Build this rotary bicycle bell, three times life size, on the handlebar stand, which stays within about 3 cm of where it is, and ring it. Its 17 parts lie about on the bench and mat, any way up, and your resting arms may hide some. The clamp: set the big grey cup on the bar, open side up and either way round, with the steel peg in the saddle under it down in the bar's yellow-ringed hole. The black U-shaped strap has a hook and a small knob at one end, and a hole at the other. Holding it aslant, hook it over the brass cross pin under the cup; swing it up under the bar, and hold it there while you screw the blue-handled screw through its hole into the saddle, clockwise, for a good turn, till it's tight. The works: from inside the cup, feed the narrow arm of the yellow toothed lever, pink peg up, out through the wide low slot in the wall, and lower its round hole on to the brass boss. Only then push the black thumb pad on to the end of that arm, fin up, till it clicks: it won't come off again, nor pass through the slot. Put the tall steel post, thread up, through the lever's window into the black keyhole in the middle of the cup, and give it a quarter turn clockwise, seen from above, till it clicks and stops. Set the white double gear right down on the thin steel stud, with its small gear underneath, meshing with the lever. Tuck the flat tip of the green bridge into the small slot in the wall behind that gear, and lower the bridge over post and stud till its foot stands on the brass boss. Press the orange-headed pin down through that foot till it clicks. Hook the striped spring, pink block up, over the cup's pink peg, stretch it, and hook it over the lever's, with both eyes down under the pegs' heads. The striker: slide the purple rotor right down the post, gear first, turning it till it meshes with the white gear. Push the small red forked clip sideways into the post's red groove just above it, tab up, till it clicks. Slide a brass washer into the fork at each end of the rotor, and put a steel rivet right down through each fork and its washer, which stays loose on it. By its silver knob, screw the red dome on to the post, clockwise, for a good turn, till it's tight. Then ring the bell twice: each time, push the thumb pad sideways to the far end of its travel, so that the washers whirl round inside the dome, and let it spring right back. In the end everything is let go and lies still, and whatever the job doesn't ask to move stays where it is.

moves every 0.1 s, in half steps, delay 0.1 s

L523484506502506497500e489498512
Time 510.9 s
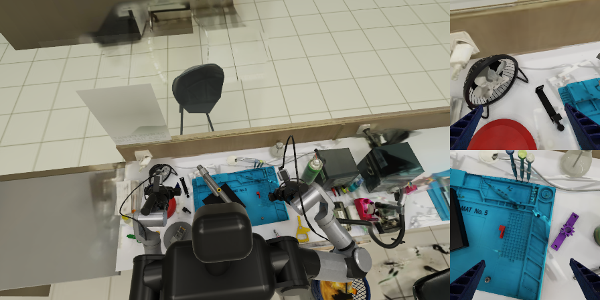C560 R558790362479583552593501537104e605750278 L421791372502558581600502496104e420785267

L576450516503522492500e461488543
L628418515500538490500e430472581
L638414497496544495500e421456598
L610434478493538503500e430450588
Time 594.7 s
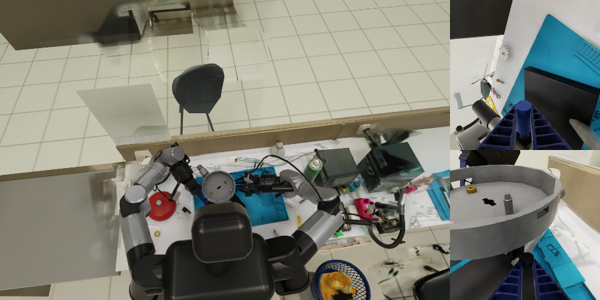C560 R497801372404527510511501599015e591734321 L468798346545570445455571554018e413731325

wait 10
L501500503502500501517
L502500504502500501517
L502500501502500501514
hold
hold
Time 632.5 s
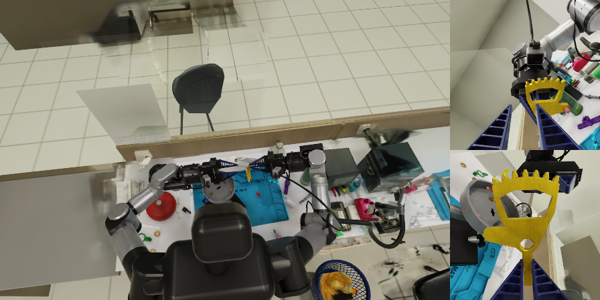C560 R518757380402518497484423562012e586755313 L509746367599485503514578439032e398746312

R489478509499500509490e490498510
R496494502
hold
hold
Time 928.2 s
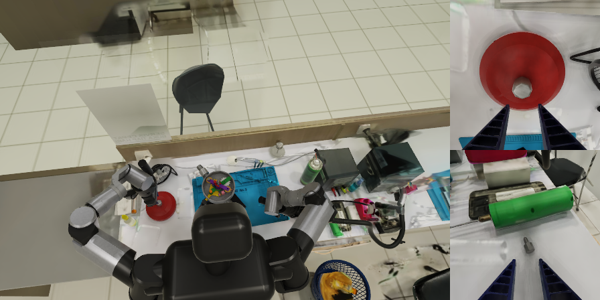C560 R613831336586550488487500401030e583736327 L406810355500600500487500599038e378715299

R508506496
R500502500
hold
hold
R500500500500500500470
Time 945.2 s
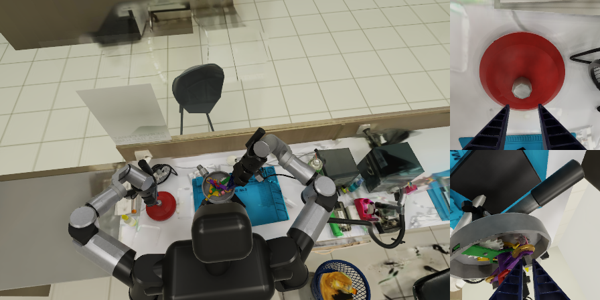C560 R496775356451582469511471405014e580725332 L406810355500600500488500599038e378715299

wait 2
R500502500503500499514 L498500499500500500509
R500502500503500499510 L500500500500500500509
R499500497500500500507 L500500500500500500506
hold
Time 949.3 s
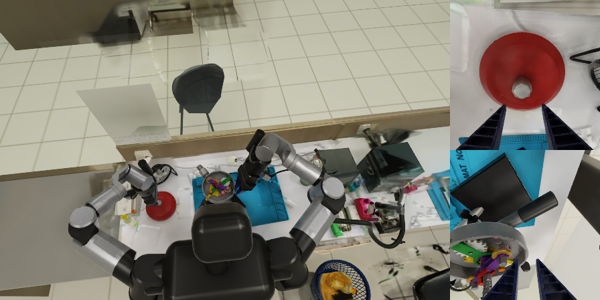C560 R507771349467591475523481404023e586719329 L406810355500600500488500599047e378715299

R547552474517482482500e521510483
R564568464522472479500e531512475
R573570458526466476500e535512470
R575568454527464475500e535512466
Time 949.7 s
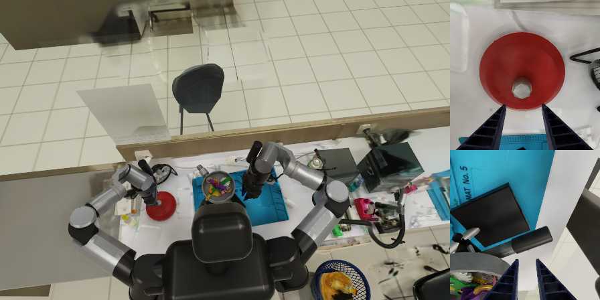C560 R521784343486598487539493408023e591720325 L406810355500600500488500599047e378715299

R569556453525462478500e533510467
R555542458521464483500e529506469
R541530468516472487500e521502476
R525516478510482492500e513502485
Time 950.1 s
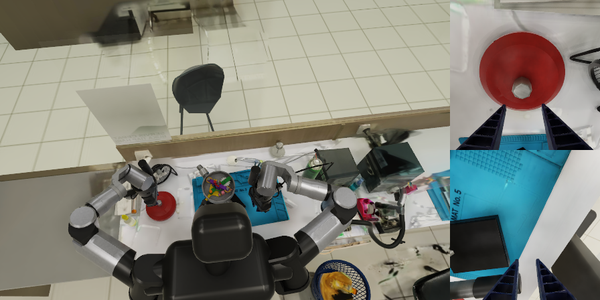C560 R530792337499600499557500418023e595722320 L406810355500600500488500599047e378715299

R511506488504494498500e507500493
hold
hold
hold
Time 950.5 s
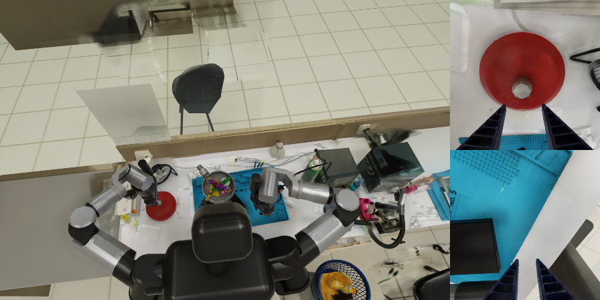C560 R532793335500600500559500419023e597722318 L406810355500600501488499599047e378716300

hold
L499518497
L498532496
L497536493
L498528496498498499500
L499522497
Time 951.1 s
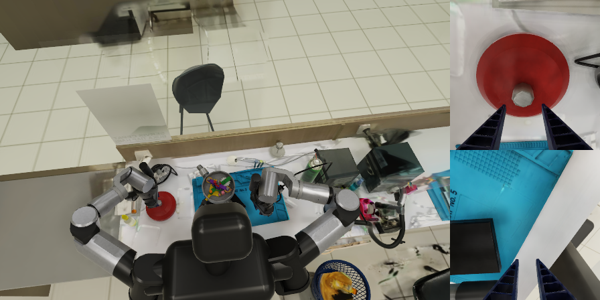C560 R532793335500600501559501419023e597722318 L406816354500600500487500599047e378718300

L499520497
L500516500
L500516500
L500514500
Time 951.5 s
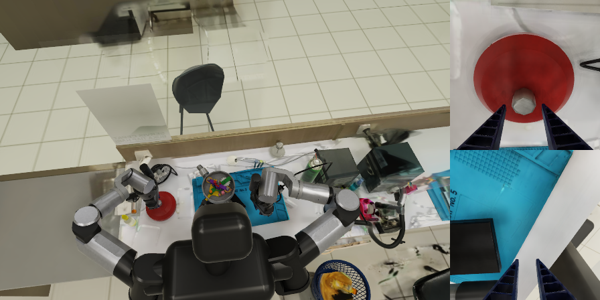C560 R532793335500600501559501419023e597722318 L406818354501600500487500599047e378719300

L498516499
L498514499
L498508499
hold
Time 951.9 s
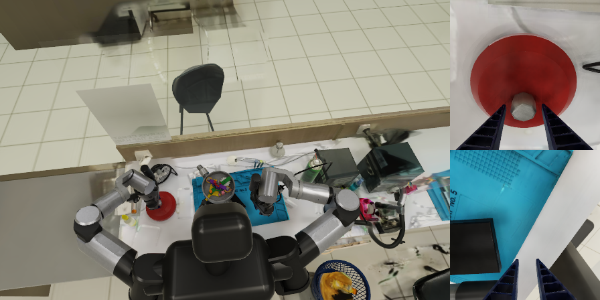C560 R532793335500600501559501419023e597722318 L406821354501600500487500599047e378720301

hold
hold
L500502500500500500460
L501502498500500500460
L501502498500500500467
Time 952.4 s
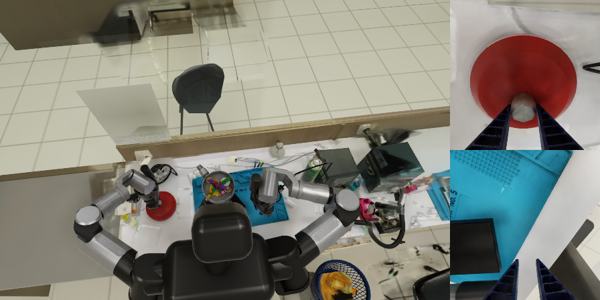C560 R532793335500600501559501419023e597722318 L406821354501600500487500599030e378720301

L500502500500500500471
L500502500500500500471
L501502498500500500471
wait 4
L503462499
L504424501500498500490
L520394509503490499490
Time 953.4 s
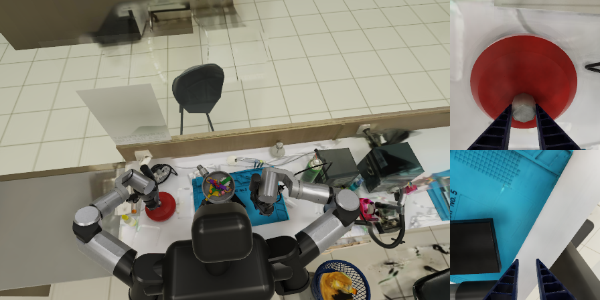C560 R532793335500600501559501419023e597722318 L406812353500600499484501599030e378716300

L538390509503484499490
L549388509503482499490
L550388512503480499490
L551388511503480499490
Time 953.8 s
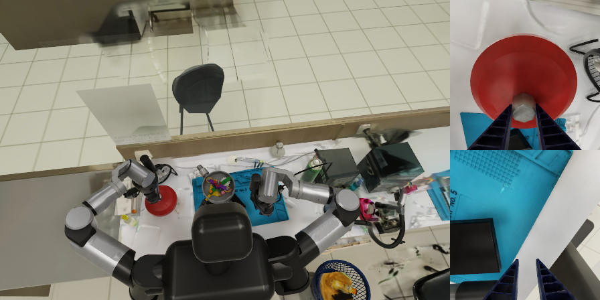C560 R532793335500600501559501419023e597722318 L415790354500600499469501595030e379707300

L549388509503480499490
L549386509503480499490
L549386509504480498490
L551388511504480498490
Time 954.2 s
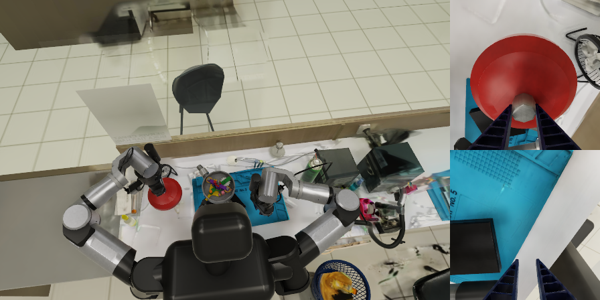C560 R532793335500600501559501419023e597722318 L425768355501600499454501589030e384700303

L552390509503480499490
L563394511503478499490
L570400511503476499490
L571426510503480499490e553452522
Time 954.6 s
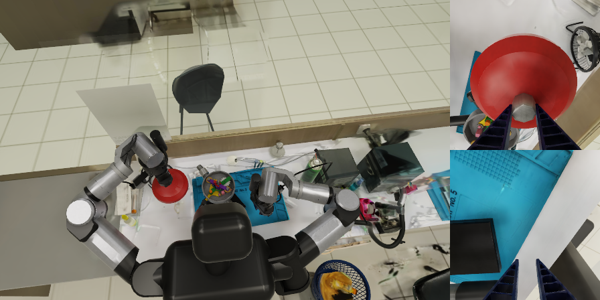C560 R532793335500600501559501419023e597722318 L436750356501600500441501581030e391693307

L566448509503484499490e549458517
L560460507503484499490
L541472504501490498490
L544482506500490500490
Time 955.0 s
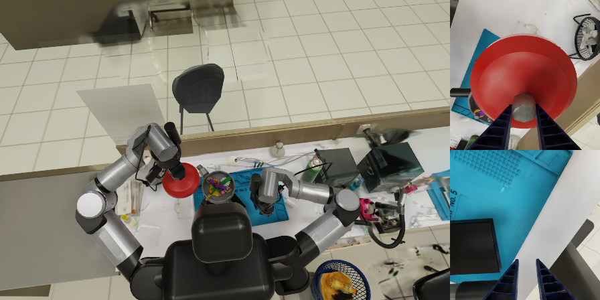C560 R532793335500600501559501419023e597722318 L448742357502600501434500575030e401687312

L560486507500486500490
L576484506501486498490
L548486504501490498490
L548492504501490498490
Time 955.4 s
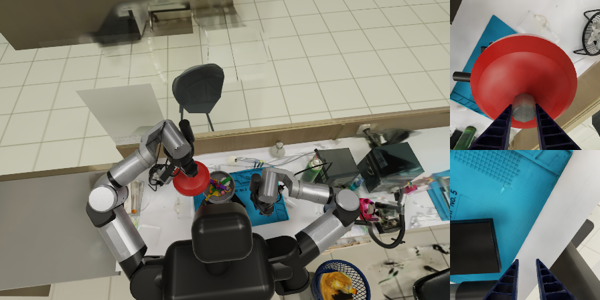C560 R532793335500600501559501419023e597722318 L460740359502600501426501567030e411685316

L560498507500486500490
L578500507502488501490
L550496505503492499490
L547502506501490498490
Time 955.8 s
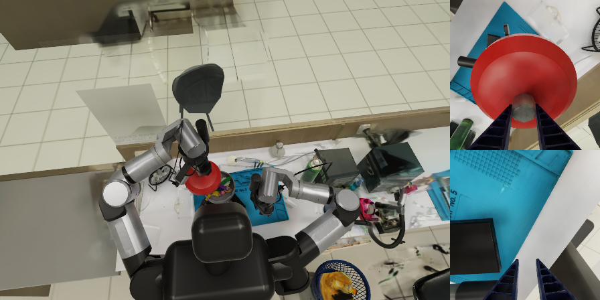C560 R532793335500600501559501419023e597722318 L473741360502600501421500561030e421684319

L559510509501484498490
L575514508501484498490
L545504504503488499490
L519528504502492501490
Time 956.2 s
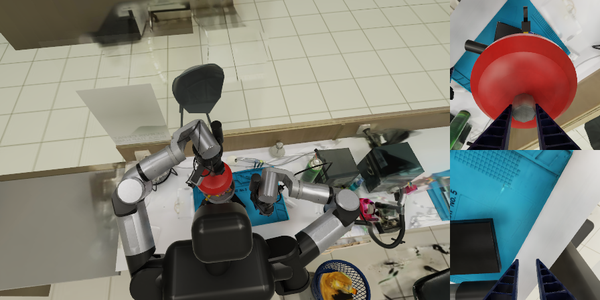C560 R532793335500600501559501419023e597722318 L483743360502600501416501554030e427685321

L508548503500492500490e494530515
L506558499500492500490e493536517
L508542498
L506530499
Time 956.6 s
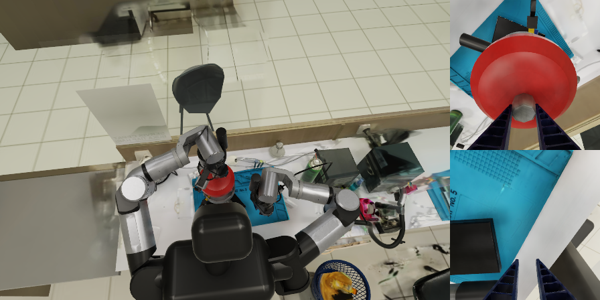C560 R532793335500600501559501419023e597722318 L485753361502600503413501549030e427690323

L501526498
L501524498
L500518500
L500514500
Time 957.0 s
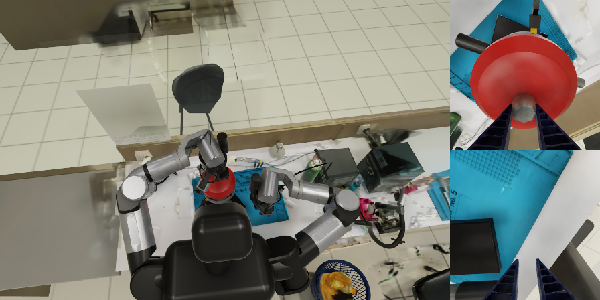C560 R532793335500600501559501419023e597722318 L485758361502600502413501549030e426692324

L500514500
L500512500e498516506
L500512500e500518507
L502512497
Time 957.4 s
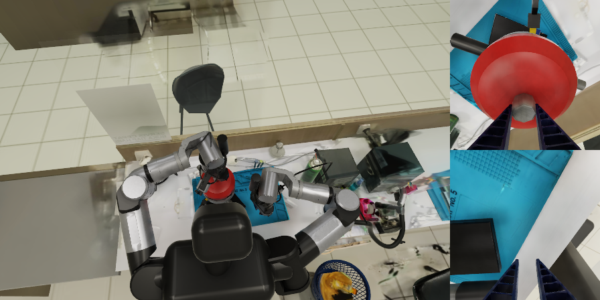C560 R532793335500600501559501419023e597722318 L484760361502600503413500549030e426694325

L501506498
hold
hold
hold
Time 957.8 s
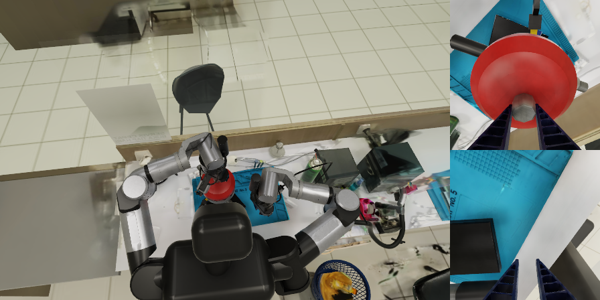C560 R532793335500600501559501419023e597722318 L485761361502600502413500549030e426695325

hold
L503502502498498499490
L502508504
L501506503
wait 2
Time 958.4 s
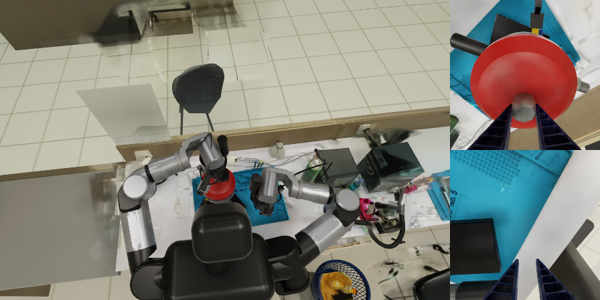C560 R532793335500600501559501419023e597722318 L485762362502600502412501548030e426696326

hold
L500504500499512502490
L500506500499522502490
L500506500499526502490
L500504500500526500490
L500504500500526500490
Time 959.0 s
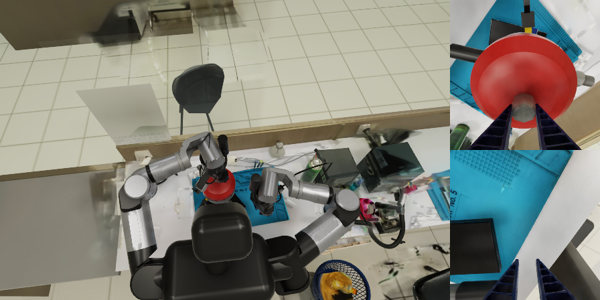C560 R532793335500600501559501419023e597722318 L485763362502600501424501566030e426697326

L500506500500526500490
L500502500500514500490
hold
hold
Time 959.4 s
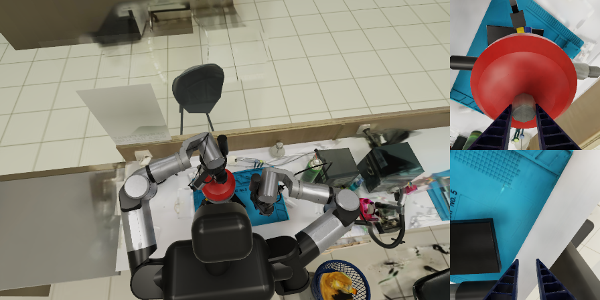C560 R532793335500600501559501419023e597722318 L485764362502600501430501572030e426698326

hold
L500504500
L500510500
L500512500
L501508498502544501490
L501504498502588501490
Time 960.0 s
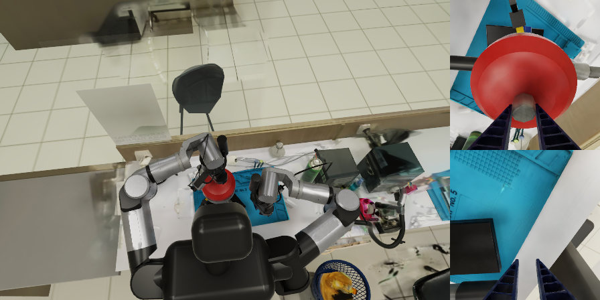C560 R532793335500600501559501419023e597722318 L485765362502600501441500581030e426699327

L501502498502600501490
L500502500502598501490
L501502498502598501490
L500502500500598500490
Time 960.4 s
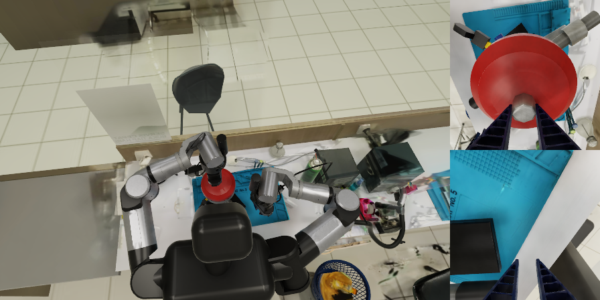C560 R532793335500600501559501419023e597722318 L485766362501600502514498599030e427700327

L500500500500598500490e513494499
L500500500502598501490e513488499
L501500503503598502490
L502500501502598501490
